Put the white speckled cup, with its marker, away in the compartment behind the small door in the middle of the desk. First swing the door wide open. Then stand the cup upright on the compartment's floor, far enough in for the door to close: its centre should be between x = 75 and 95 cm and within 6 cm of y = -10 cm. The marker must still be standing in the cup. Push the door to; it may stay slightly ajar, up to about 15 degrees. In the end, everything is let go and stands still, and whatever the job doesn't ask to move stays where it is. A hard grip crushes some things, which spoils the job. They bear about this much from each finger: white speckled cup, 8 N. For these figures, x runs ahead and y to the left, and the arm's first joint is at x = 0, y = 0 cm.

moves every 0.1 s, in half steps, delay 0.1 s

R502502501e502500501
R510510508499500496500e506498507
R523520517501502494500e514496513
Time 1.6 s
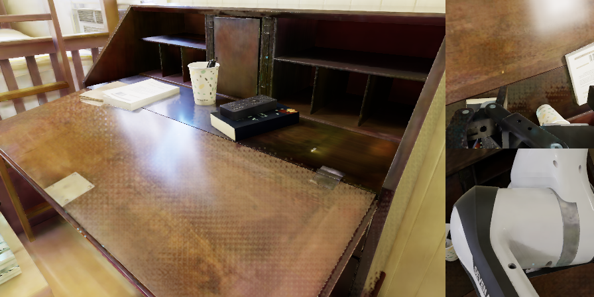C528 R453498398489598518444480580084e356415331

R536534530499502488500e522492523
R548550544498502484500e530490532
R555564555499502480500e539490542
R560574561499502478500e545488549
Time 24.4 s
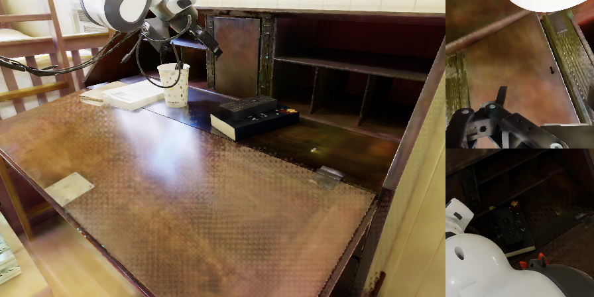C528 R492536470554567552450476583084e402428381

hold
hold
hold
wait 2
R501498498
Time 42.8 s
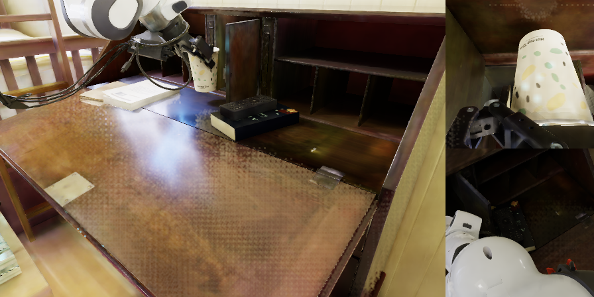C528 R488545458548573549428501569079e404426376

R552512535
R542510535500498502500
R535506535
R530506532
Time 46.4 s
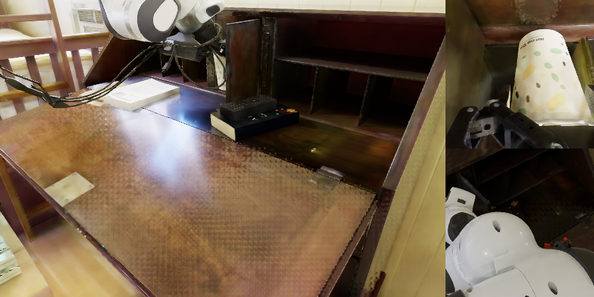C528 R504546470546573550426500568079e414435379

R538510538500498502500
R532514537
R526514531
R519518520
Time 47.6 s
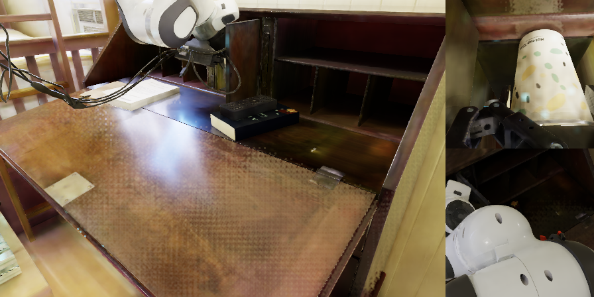C528 R509553475544575550426498568079e420442381

R503500503
hold
hold
hold
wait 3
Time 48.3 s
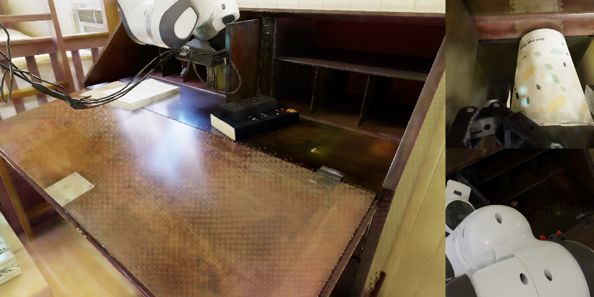C528 R510553476545574551426498567079e421443382

hold
hold
hold
hold
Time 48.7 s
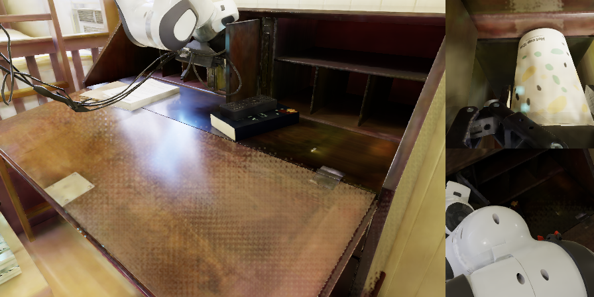C528 R510553476545573551426499567079e421443382

R499502496498500500505
R497504495498500500505
R481510480
R469516466500500500500
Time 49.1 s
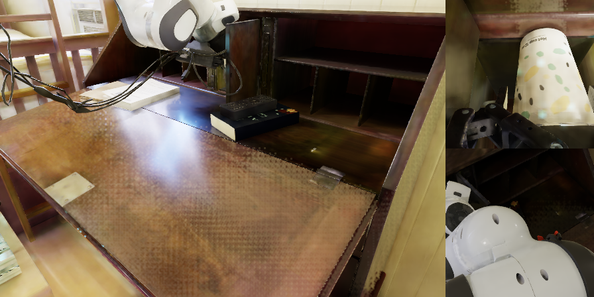C528 R510553475545573551426500567084e421443382

R459520459
R462516462
R462512464500502500500
R466506469
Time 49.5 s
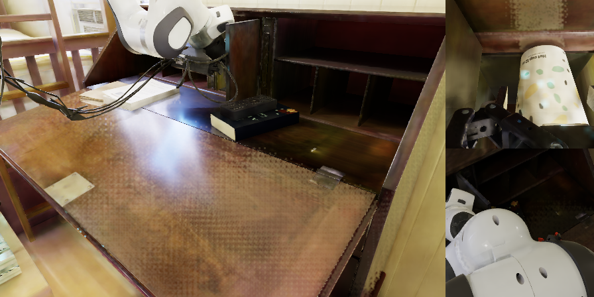C528 R507557472546572551426500567084e421443382

R466504469
R466502471
R469500473
R471498472500504502500
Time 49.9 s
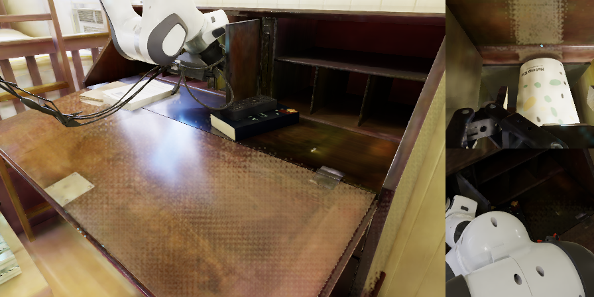C528 R504559470547572552426500567084e420443383

R471498472
R471498472
R474496478
R477492481
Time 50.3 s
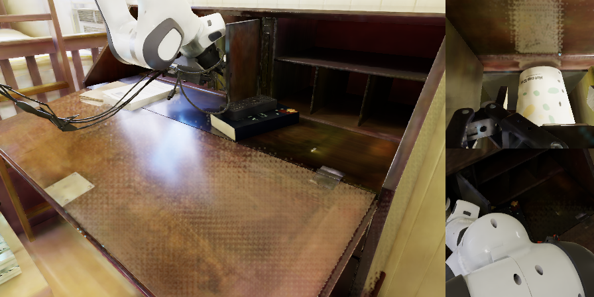C528 R502560468547571552426500567084e420443383

R482490484
R484488485
R484488485
R484488485
R484488485
R484488485
R484488485
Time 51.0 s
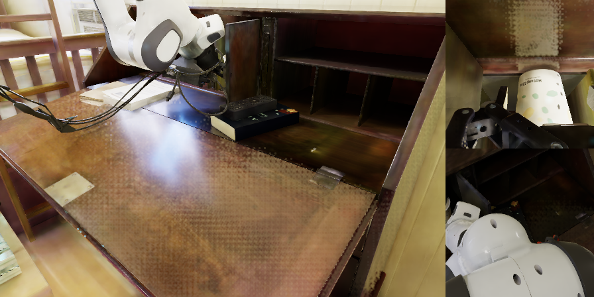C528 R502560467547571552426500567084e420443383

R485488487
R487490491
R492494494
R497500497
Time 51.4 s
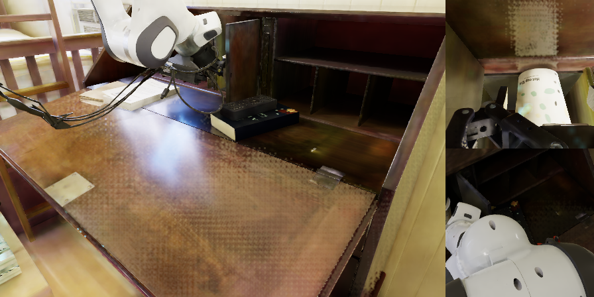C528 R500558466547572551427499568084e418441382

hold
R504506499
R504506501
R505504503
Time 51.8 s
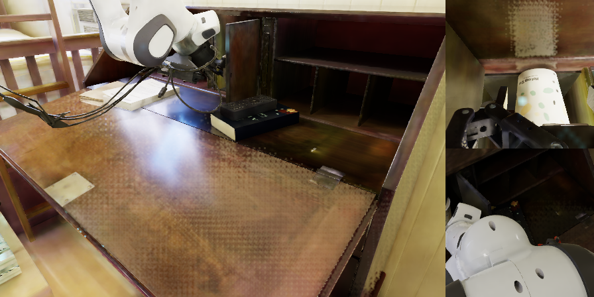C528 R499558465547572551427499568084e418440382

R505504503
R505504503
R505504503
R505504503
R505504503
R505504503
R505504503
R505504503
R508516506500500500460
R511530510500500500460
R514536515498502500461
R517542520497504503470
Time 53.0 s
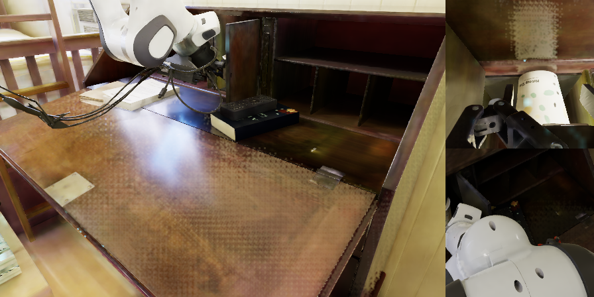C528 R500560465547572550427500568063e418441383

R527532535499504502479
R536522545498504500488
R543514551
R548512552
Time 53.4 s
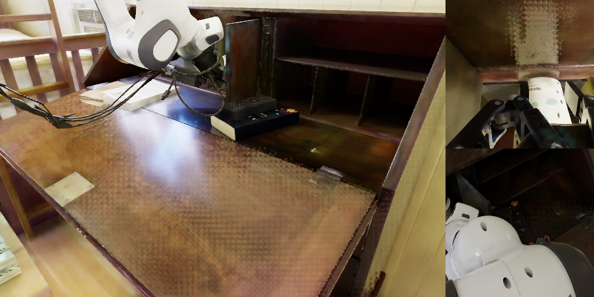C528 R502563468547574548428500570042e419443385

R548514552
R548516552500502500500
R550516552
R550516552
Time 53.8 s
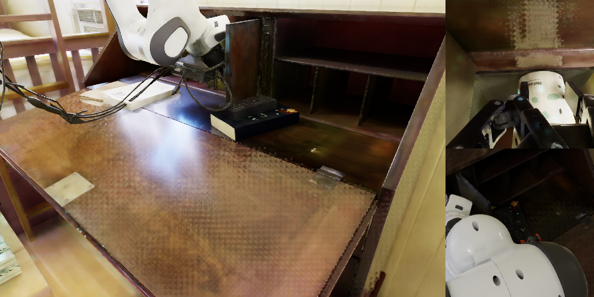C528 R508562475547574547429500570042e420447389

R543516547
R536516538
R506514507500504500500
R476508477
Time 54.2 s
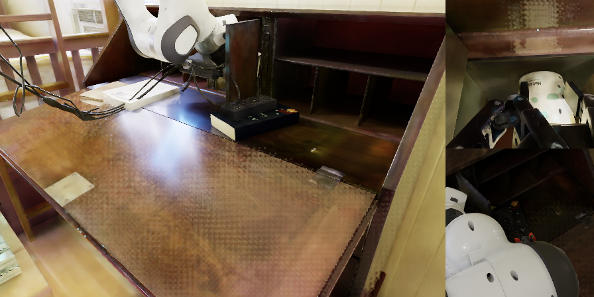C528 R512562479547574547429500571042e421450391

R461506468
R443490452502504500500
R434472440502506500500
R425458430500506502500
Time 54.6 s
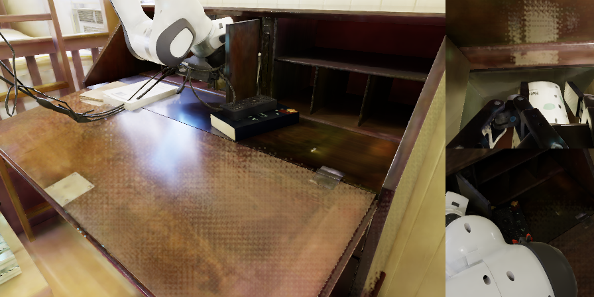C528 R508564475548575546430500571042e418447390

R418450425500506502500
R413444423500506502500
R415444422500506502500
R427454436500506502500
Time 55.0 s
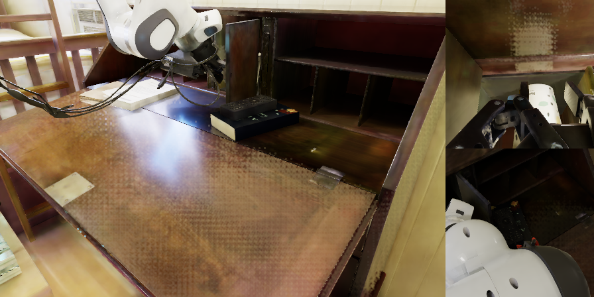C528 R499558466548576544431501572042e412438387

R435458444500506502500
R443464452502506501500
R449468459
R456472463
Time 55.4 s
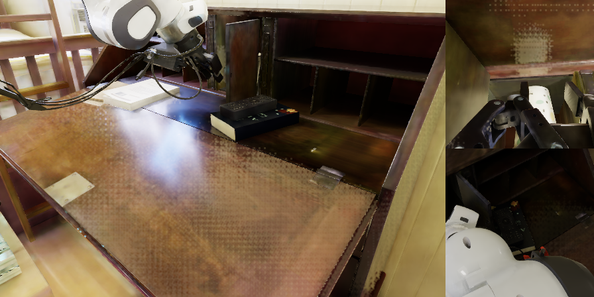C528 R491553459547577543432501573042e406431383

R464474470
R469476475
R474478480
R477478483504504499500
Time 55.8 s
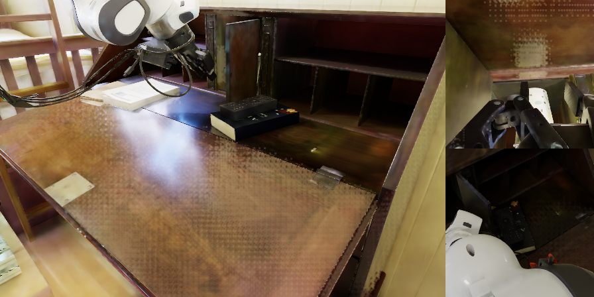C528 R487551456547578542432501574042e403428380

R478478485504504499500
R478478485504504499500
R481482488
R484484492
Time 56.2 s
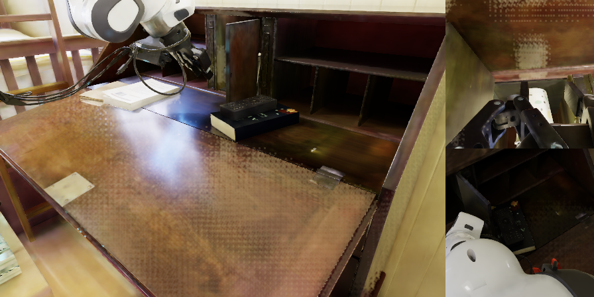C528 R485550454547578542433501574042e401426379

R488486495
R491488498
R494490499
R494490499
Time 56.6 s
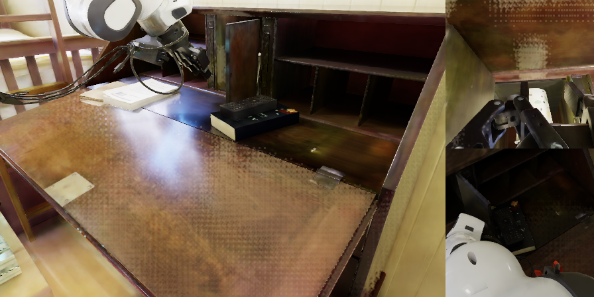C528 R485550453547578542433501574042e400425378

R494490499
R494490499
R494490499
R494490499
R494490499
R496492499
R496494501
R498496500
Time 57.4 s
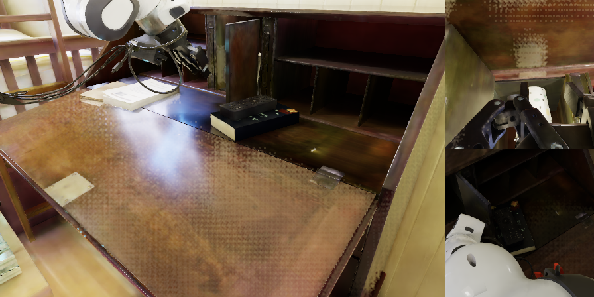C528 R484549453548577542433501574042e400425378

hold
hold
hold
R492492475497498497540
R481484447492492494540
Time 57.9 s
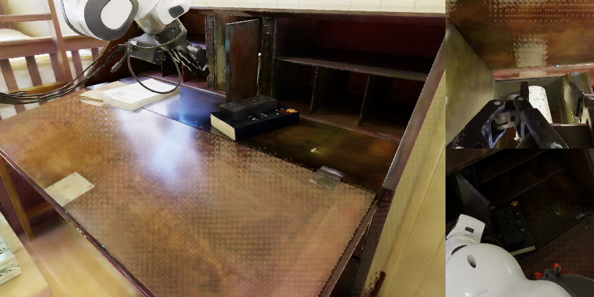C528 R484548453548577542433501575044e399424377

R471476423487488489540
R474478434489488490531
R482474428487486489523
R492472424485484487514
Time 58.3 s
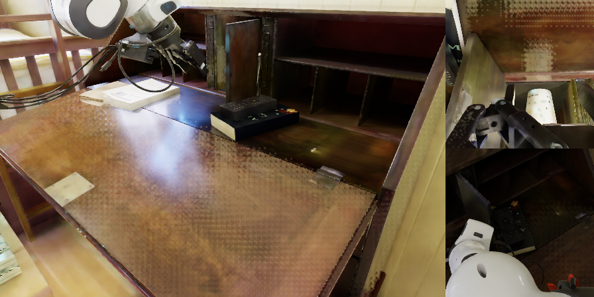C528 R481546443550577540432506573078e395421373

R500474424482484486506
R525474426482486486500
R545476431483488488500
R562478435483490488500
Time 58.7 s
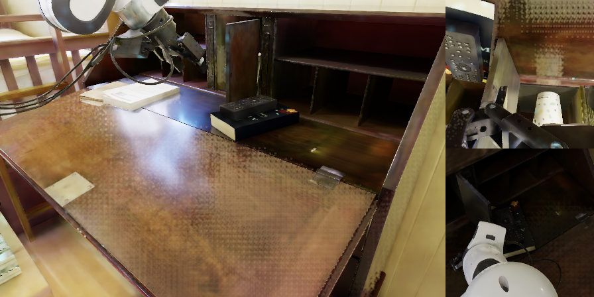C528 R483543432553576537430515570084e392419368

R550486453484490492500
R560488460482490492500
R573486470482490492500
R567488479484490494500
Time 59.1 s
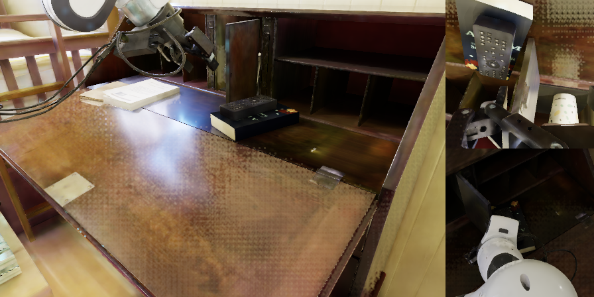C528 R490540424556576534430522567084e392418366

R573490511487490497500
R574494540489488499500
R567500562492486500500
R557506572494486499500
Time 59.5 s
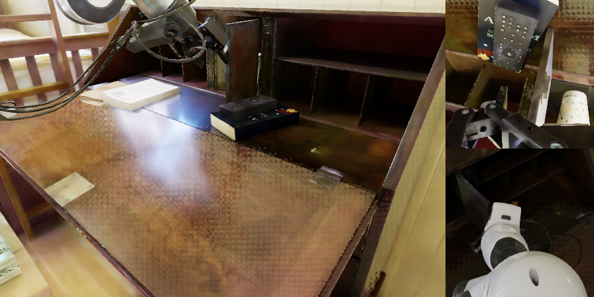C528 R498537426557576533428526564084e393419366

R521514569494486501500
R489518563495486503500
R460518561495484503500
R442516566495480503500
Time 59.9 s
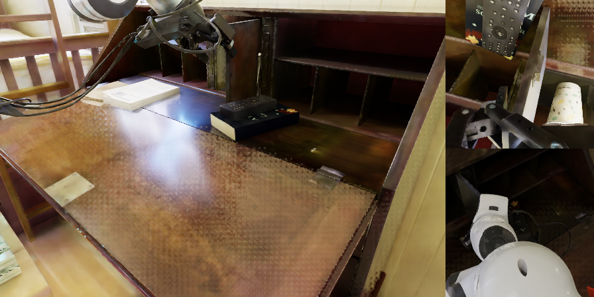C528 R497537435555576536424527560084e395420369

R454514546496484501500
R452510549496484501500
R452506555496484501500
R453502559498482499500
